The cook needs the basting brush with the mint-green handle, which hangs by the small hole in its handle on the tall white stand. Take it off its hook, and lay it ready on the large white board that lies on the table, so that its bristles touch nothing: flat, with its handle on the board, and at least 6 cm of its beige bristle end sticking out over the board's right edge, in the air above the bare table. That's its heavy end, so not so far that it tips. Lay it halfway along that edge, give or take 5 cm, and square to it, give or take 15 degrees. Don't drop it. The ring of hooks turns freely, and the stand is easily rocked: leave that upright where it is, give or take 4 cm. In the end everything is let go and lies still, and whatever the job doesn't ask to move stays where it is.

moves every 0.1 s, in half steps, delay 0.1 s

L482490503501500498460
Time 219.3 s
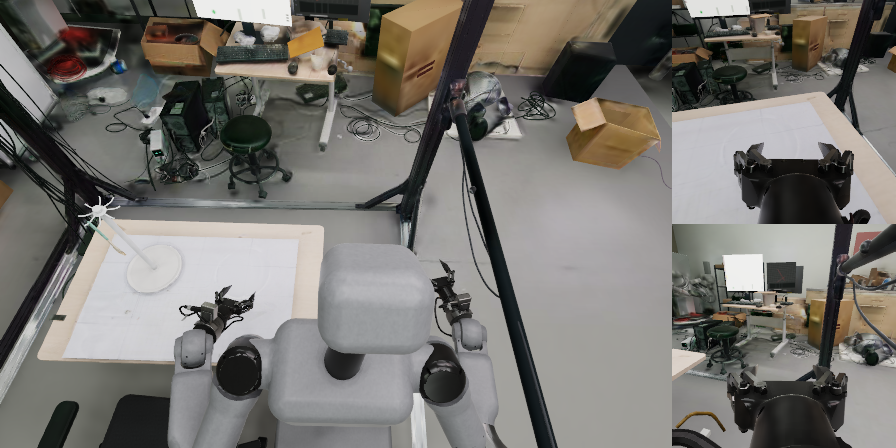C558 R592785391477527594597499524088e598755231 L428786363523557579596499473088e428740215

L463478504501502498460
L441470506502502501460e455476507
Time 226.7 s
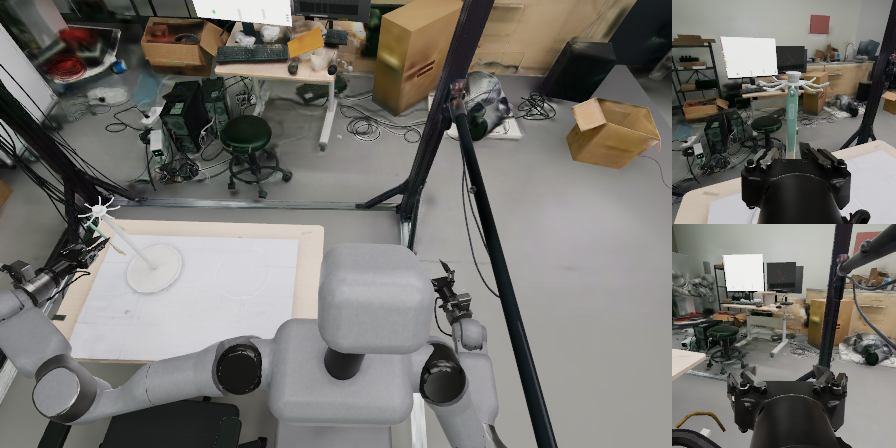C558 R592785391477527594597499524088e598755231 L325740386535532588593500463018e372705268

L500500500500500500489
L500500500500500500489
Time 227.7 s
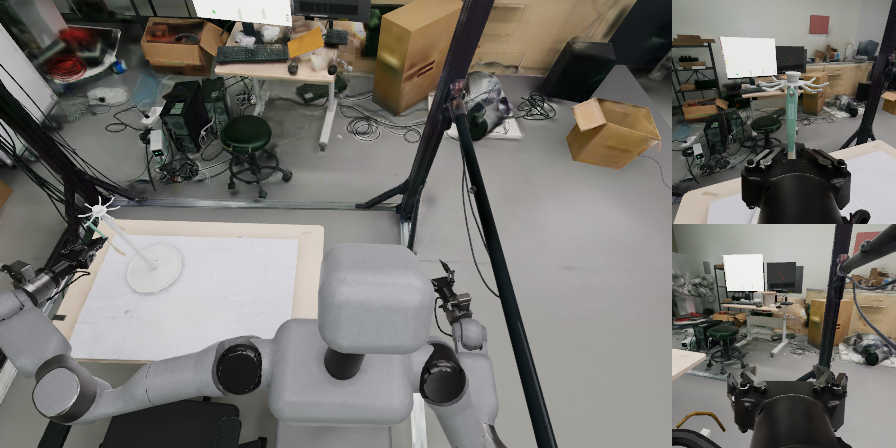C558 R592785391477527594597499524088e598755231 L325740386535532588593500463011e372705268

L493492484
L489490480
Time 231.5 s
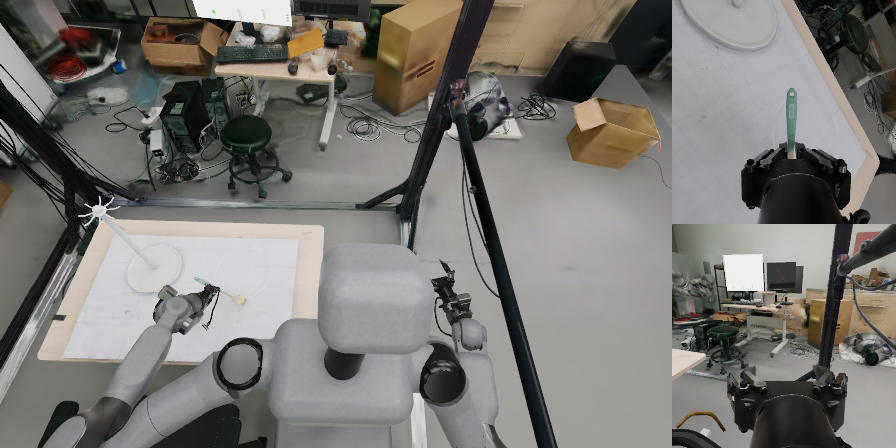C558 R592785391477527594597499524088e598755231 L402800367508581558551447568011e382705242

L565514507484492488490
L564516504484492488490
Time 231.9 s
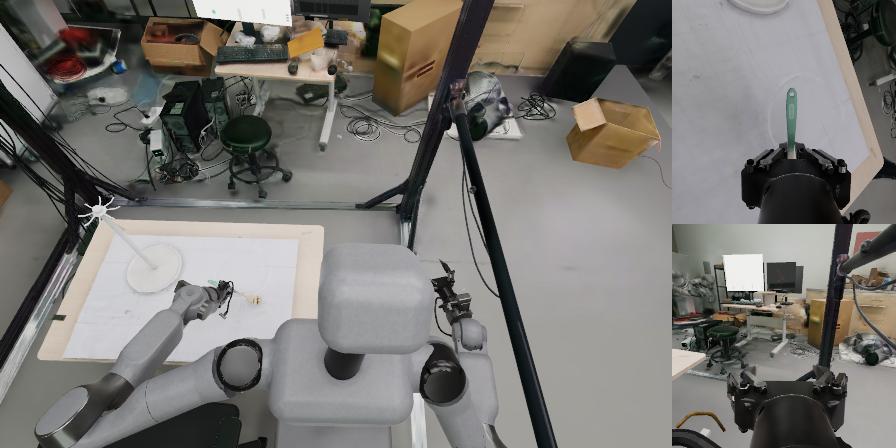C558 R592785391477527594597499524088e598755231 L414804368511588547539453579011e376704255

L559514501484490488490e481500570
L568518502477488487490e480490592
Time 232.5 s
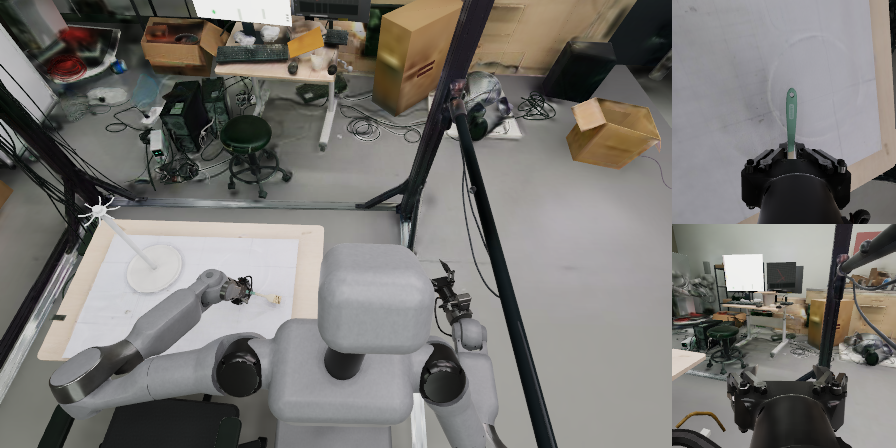C558 R592785391477527594597499524088e598755231 L431809367517594530523466591011e372710273

L575510513481488485490e534634533
L573510517481486485490
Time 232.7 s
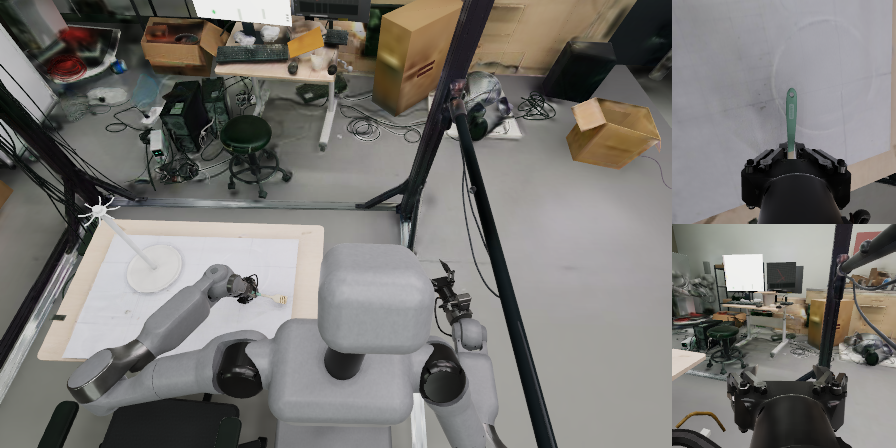C558 R592785391477527594597499524088e598755231 L437811367519595524517473595011e374722276

L553508512485490489490
L541506509489492491490e538580522
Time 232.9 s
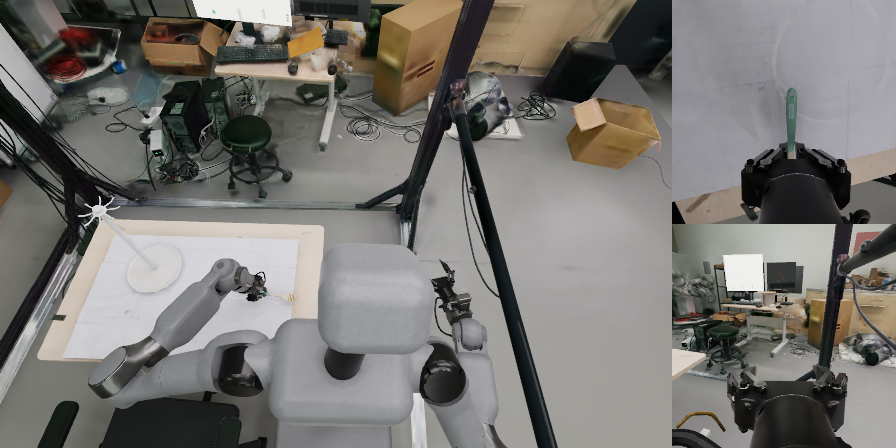C558 R592785391477527594597499524088e598755231 L444812368523596518512479597011e378733280

L536508505488492493490e541576517
L535504506491492492490
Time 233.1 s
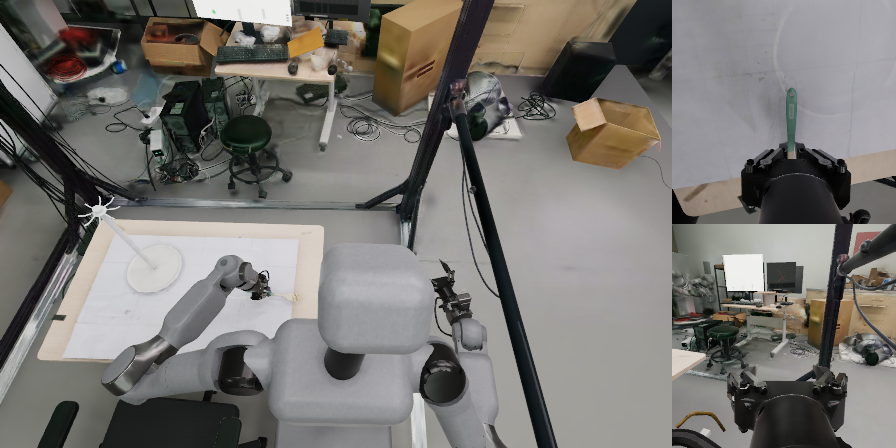C558 R592785391477527594597499524088e598755231 L447813368525596514509484598011e381740282

L524502507491494495490
L520504502493494496490
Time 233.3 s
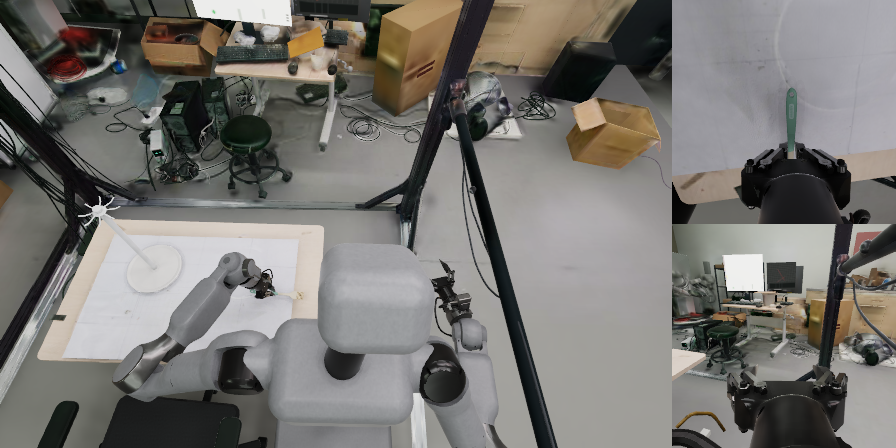C558 R592785391477527594597499524088e598755231 L451813369527596511506487599011e383744284

L511504504
L509504500497498498490e513520505
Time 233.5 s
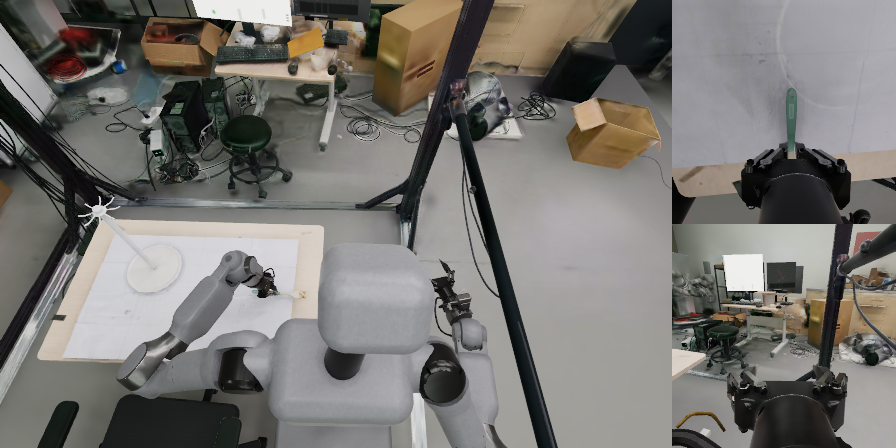C558 R592785391477527594597499524088e598755231 L452814369528596510504489599011e385746285

L512504500495498497490e515522506
L514502503495496497490
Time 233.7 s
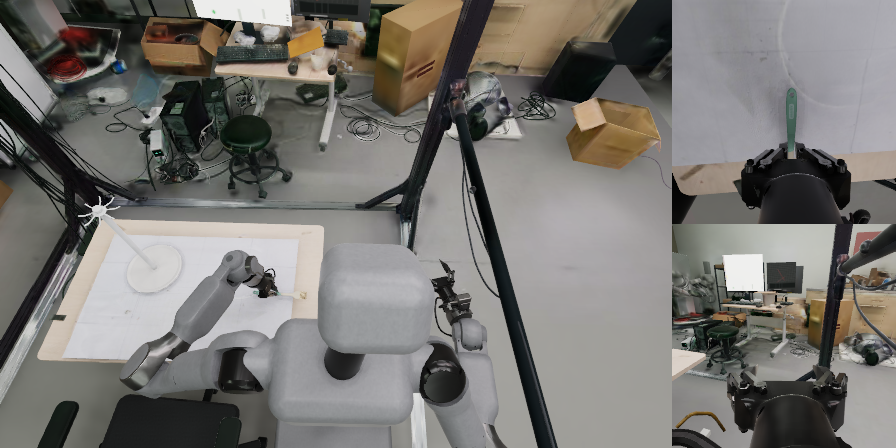C558 R592785391477527594597499524088e598755231 L453814369528596508503490599011e386748286

L512502502
L513502501497498498490
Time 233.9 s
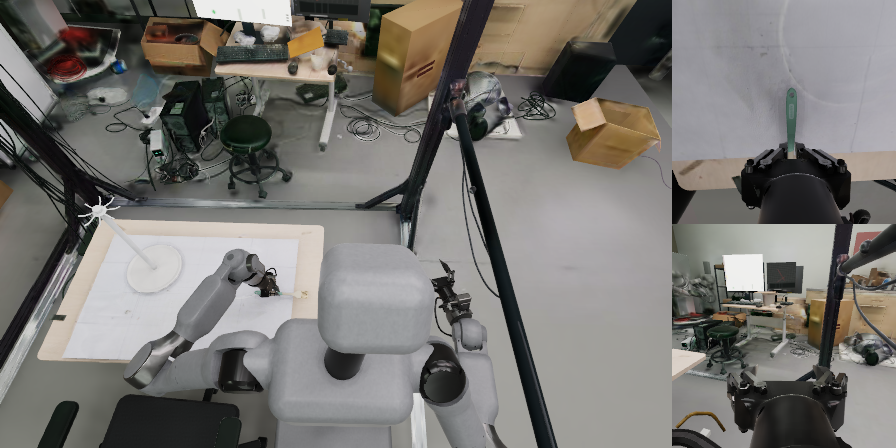C558 R592785391477527594597499524088e598755231 L454814369529595507502492600011e387749287

L509502500
hold
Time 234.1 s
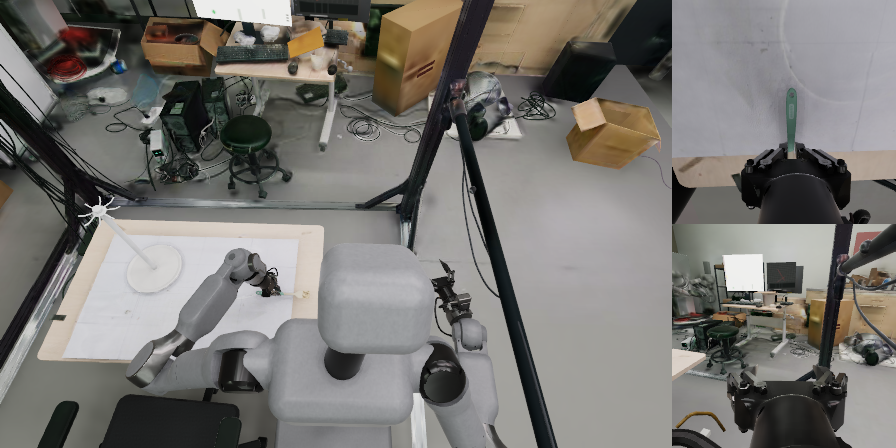C558 R592785391477527594597499524088e598755231 L456814369529595506501493600011e387750288

hold
hold
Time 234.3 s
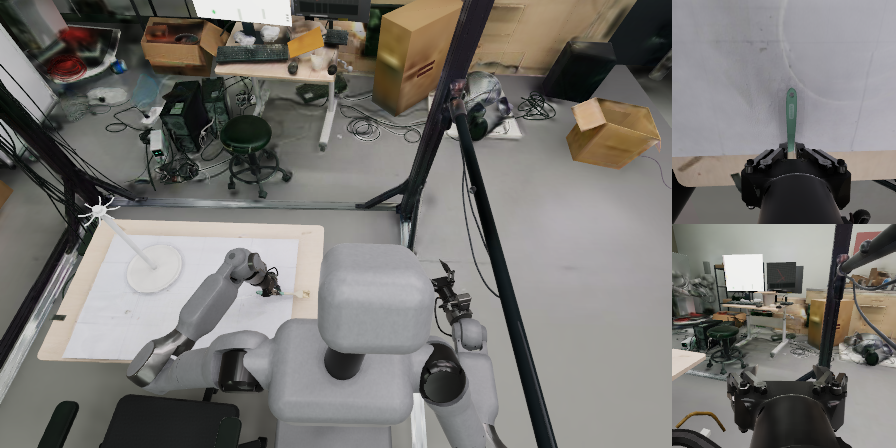C558 R592785391477527594597499524088e598755231 L456814369530595506501493600011e388750288

hold
L502508501
L503514502498498499490
L503516502
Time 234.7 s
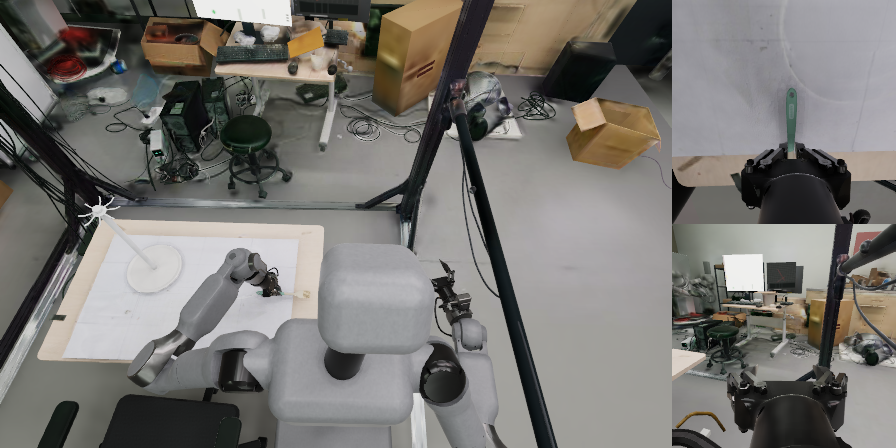C558 R592785391477527594597499524088e598755231 L456815369530595506501494600011e388750288

L502514504
L501508503
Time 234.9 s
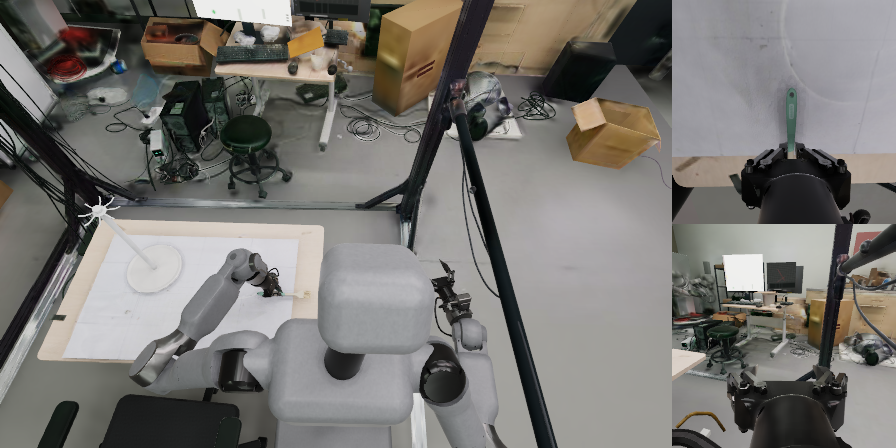C558 R592785391477527594597499524088e598755231 L456817369530595505500494600011e389751288

L501508503
L500510504
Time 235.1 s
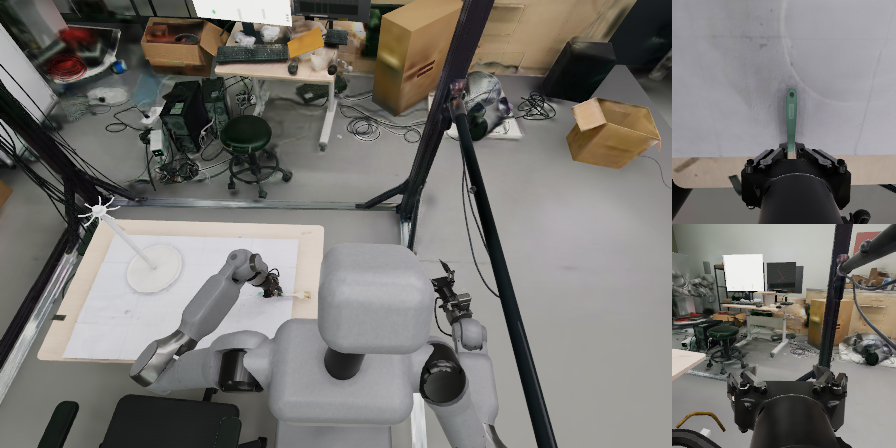C558 R592785391477527594597499524088e598755231 L457818369530595505500494600011e389752288

L499512502
L499508502
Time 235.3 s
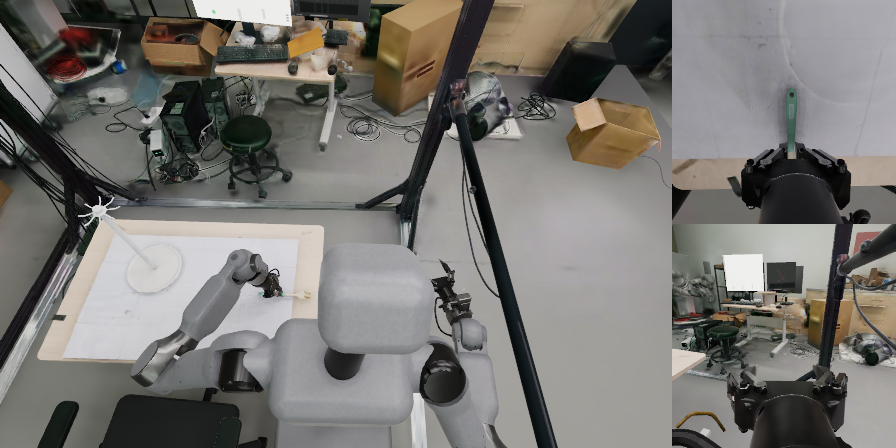C558 R592785391477527594597499524088e598755231 L457819370530595506500494600011e389752288

hold
hold
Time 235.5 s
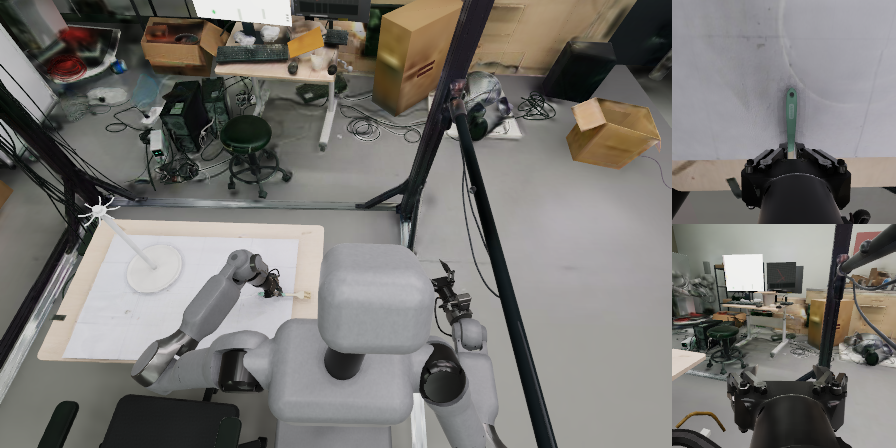C558 R592785391477527594597499524088e598755231 L457819370530595506500494600011e389752288

hold
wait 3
L500500500501500498533
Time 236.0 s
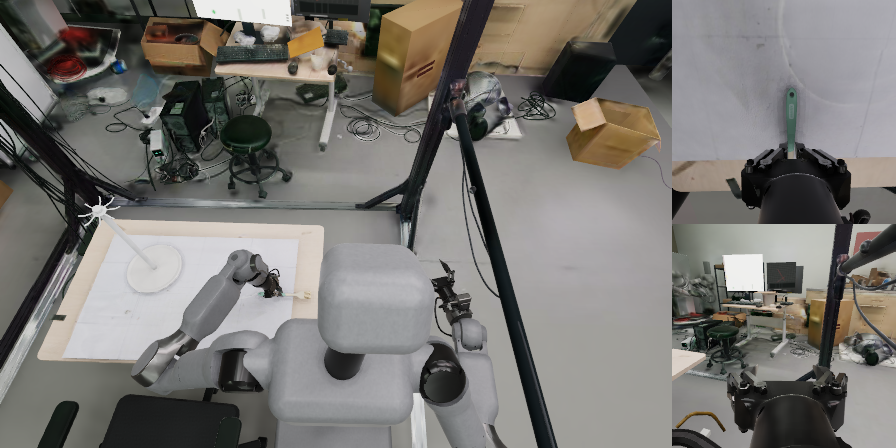C558 R592785391477527594597499524088e598755231 L456819370530595506500494600011e389752288

L501500498501500498533
L500498500500500500527
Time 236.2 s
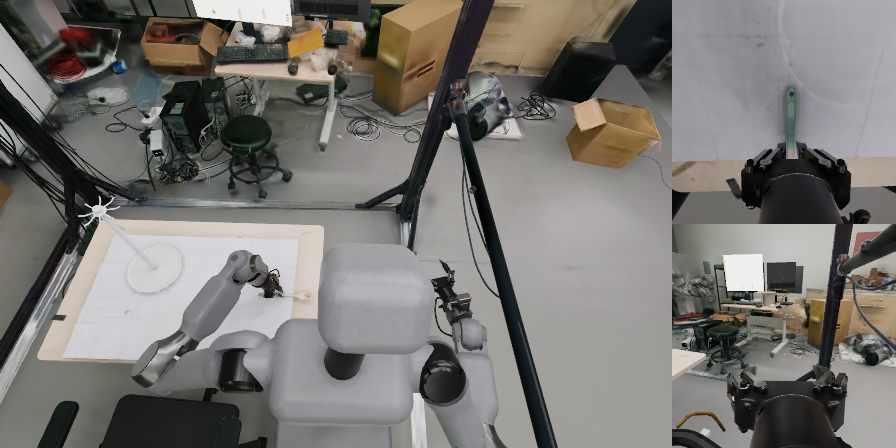C558 R592785391477527594597499524088e598755231 L457820370530595506500494600025e389752288

L499498502500500500509
hold
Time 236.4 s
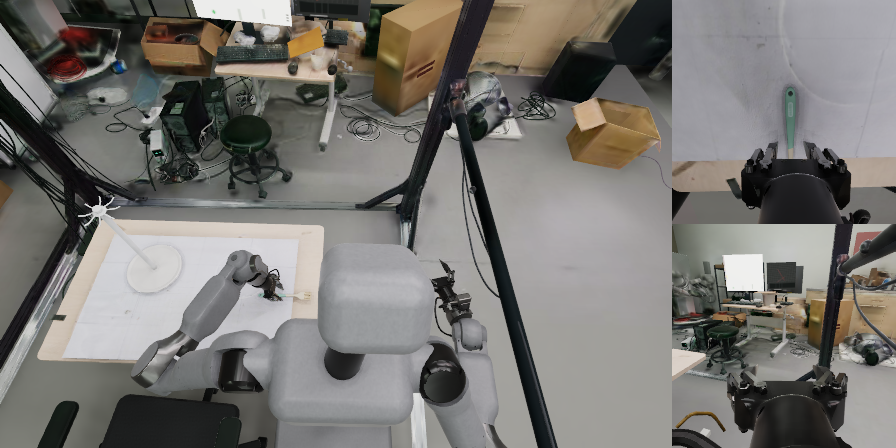C558 R592785391477527594597499524088e598755231 L457820370530595506500494600042e389752288

hold
hold
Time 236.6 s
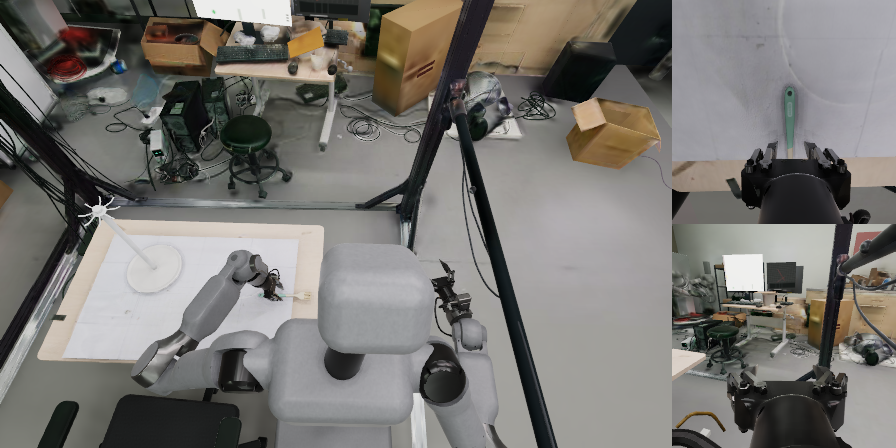C558 R592785391477527594597499524088e598755231 L457819370531595506500494600042e389752288

hold
L500482500
L498464499
L494446503509500500500
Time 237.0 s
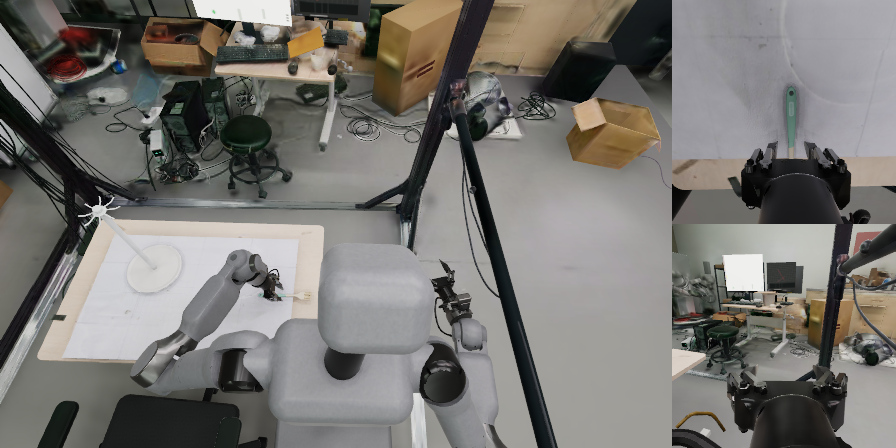C558 R592785391477527594597499524088e598755231 L456818369531595505500494600042e389751288

L490436506516500500500
L490444501516500500500
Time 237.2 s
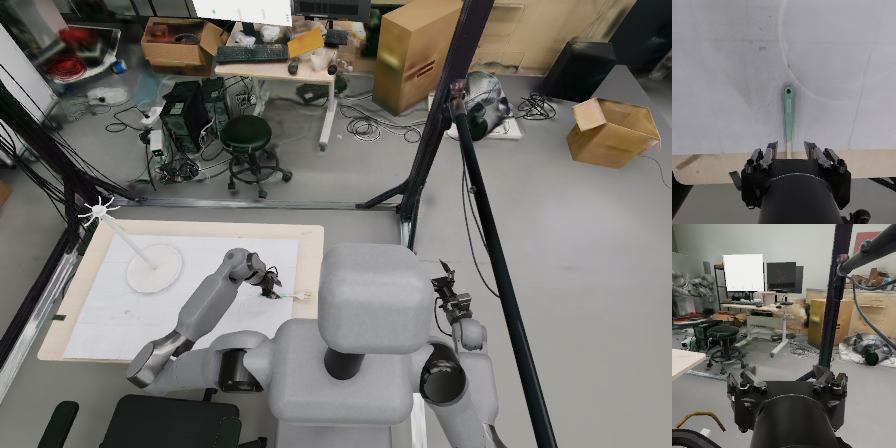C558 R592785391477527594597499524088e598755231 L455812370531595509500491600042e387749287

L491454500513500501500
L497476498e502502485
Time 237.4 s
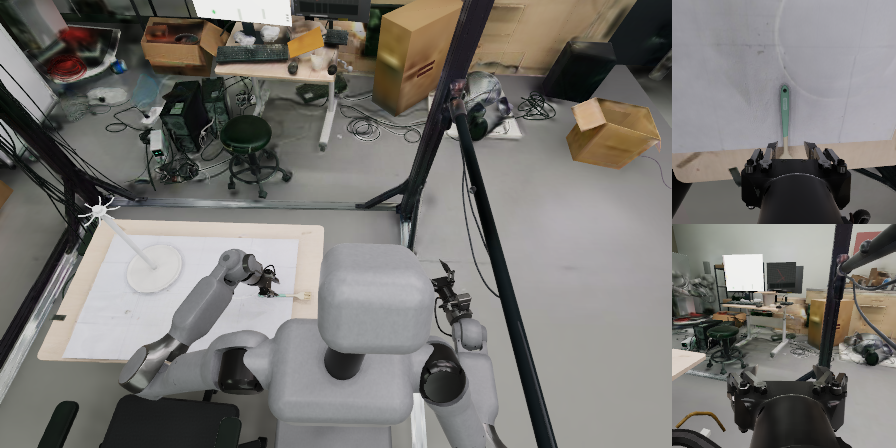C558 R592785391477527594597499524088e598755231 L454806370531594514500485599042e385747284

L500492500e507510495
hold
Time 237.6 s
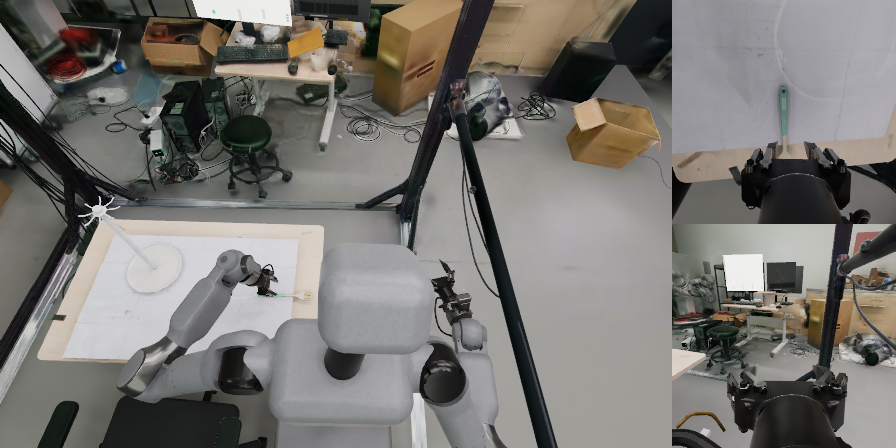C558 R592785391477527594597499524088e598755231 L454805370530594516500483599042e385747282

hold
hold
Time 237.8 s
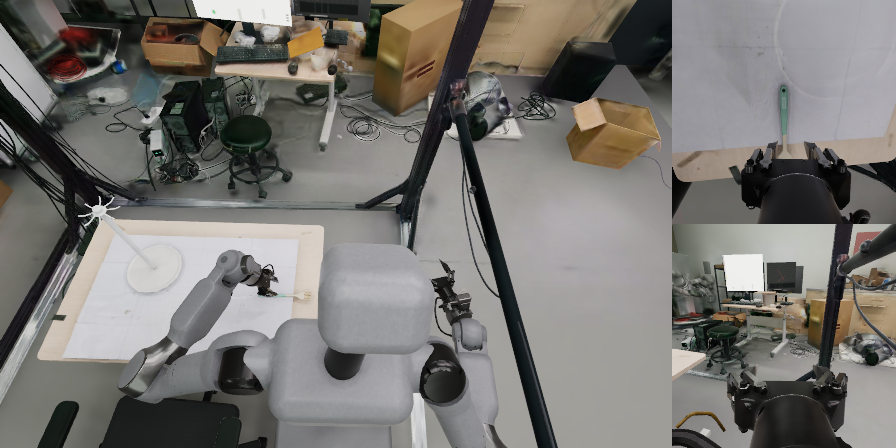C558 R592785391477527594597499524088e598755231 L454805370530594516500483599042e385747282

hold
hold
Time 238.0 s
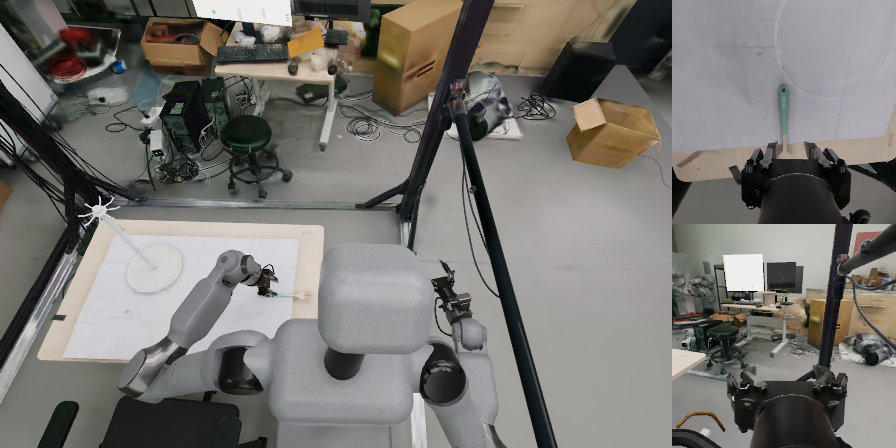C558 R592785391477527594597499524088e598755231 L454804370530594516500483599042e385747282

hold
hold
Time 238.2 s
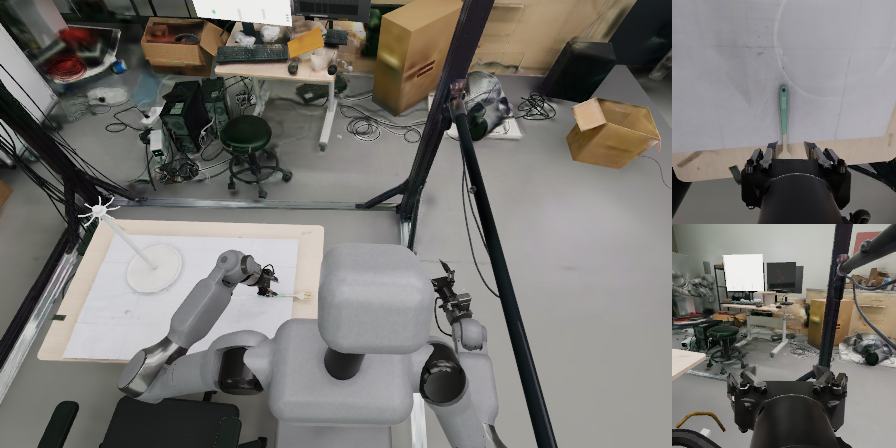C558 R592785391477527594597499524088e598755231 L454804370530594516500483599042e385747282

hold
hold
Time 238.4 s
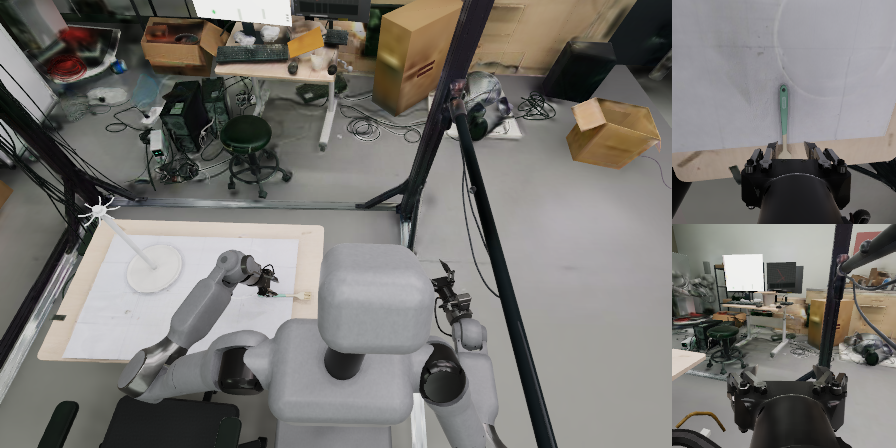C558 R592785391477527594597499524088e598755231 L454804370530594516500483599042e385747282

hold
hold
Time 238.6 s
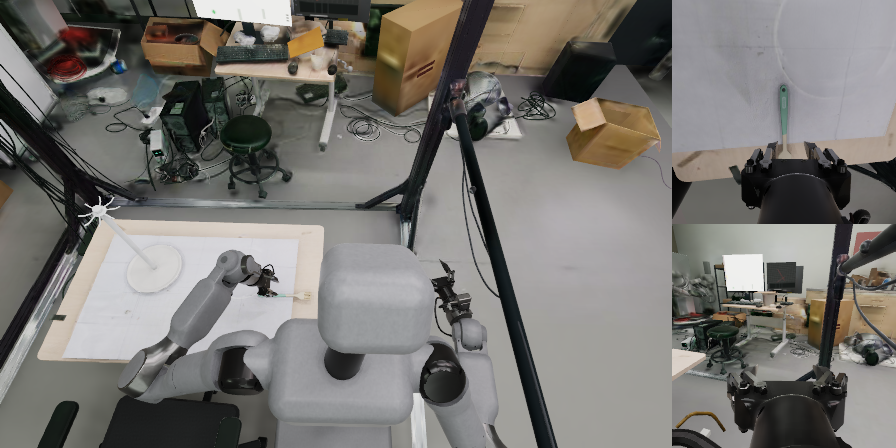C558 R592785391477527594597499524088e598755231 L454804370530594516500483599042e385747282

hold
hold
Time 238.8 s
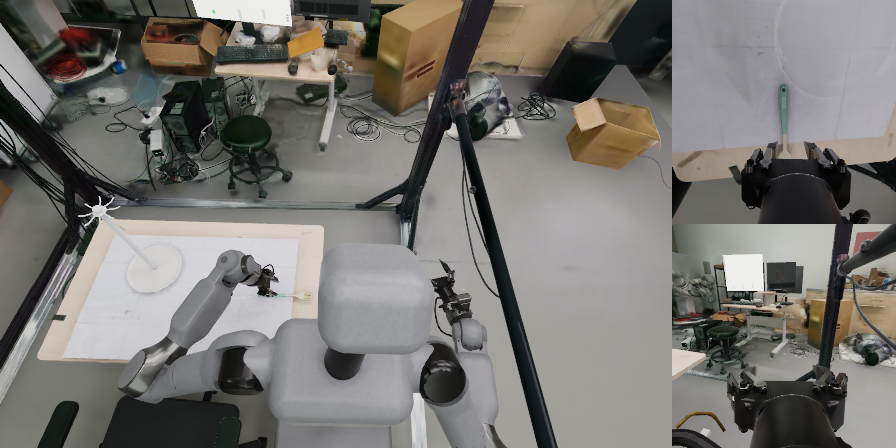C558 R592785391477527594597499524088e598755231 L454804370530594516500483599042e385747282

done
